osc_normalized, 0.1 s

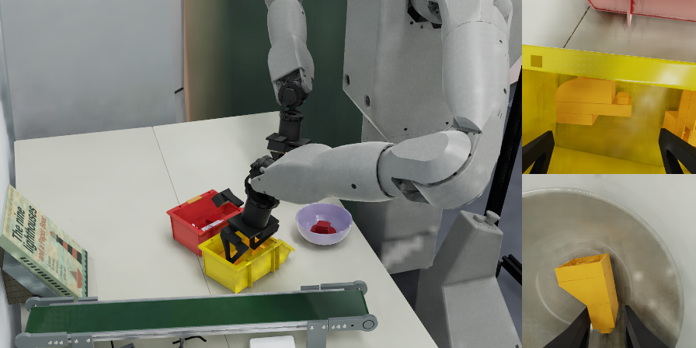R 260 -142 33, 16 19 -97, 79 -62 0, 26. L 463 185 53, 26 -13 -96, -80 -58 -14, 82. Camera 797 1475 1054, -24 -82 -52, -96 28 0

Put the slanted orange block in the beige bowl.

[-0.005, 0.000, 0.006, 0.000, 0.000, 0.000, 0.38, -0.007, 0.000, -0.018, 0.000, 0.000, 0.000, -0.82]
